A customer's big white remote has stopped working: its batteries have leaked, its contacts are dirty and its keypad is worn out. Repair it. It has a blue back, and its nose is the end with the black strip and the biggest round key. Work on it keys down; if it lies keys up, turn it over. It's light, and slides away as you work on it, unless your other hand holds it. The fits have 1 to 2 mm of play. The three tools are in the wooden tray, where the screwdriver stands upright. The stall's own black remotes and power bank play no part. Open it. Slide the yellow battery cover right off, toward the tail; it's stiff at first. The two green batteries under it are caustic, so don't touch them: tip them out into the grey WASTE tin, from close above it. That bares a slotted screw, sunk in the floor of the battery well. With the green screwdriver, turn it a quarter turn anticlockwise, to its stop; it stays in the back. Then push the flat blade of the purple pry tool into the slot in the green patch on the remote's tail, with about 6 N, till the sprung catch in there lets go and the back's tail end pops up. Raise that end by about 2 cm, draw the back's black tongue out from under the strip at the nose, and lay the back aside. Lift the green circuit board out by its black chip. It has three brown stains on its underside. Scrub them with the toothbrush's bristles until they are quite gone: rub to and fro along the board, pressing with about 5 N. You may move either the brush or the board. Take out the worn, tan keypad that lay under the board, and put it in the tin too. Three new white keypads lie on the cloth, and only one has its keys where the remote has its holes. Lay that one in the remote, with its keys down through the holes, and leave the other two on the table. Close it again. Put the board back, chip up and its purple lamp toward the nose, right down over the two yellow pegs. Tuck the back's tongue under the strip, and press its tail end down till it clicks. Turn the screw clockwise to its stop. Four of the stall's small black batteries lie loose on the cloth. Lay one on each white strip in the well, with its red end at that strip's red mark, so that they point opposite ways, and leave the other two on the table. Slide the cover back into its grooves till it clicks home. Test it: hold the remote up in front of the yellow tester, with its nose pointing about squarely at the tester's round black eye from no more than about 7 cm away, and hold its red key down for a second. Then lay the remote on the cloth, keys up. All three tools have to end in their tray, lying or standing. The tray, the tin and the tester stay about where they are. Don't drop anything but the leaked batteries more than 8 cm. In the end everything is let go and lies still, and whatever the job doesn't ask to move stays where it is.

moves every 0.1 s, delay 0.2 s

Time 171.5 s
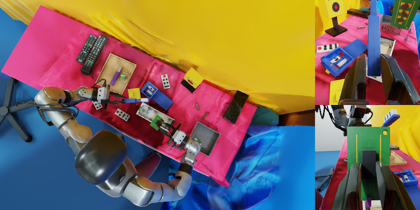C582 R501748264417491555555501584015e520734200 L466750288597521486487494401016e401704284

R498503498 L504499497501503498490
R498503498 L503499498501502498490
R499502498 L503500498501502498490
R499502499 L503500497501503498490
R499502499 L503500497501502498490
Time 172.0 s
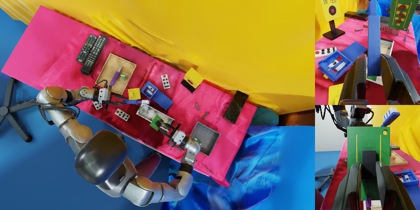C582 R500748263417490555555501584015e521733200 L467750287597519484484497401016e402705285

R498502499 L502499499
R498502499
R498502499
R498502498
R498502498
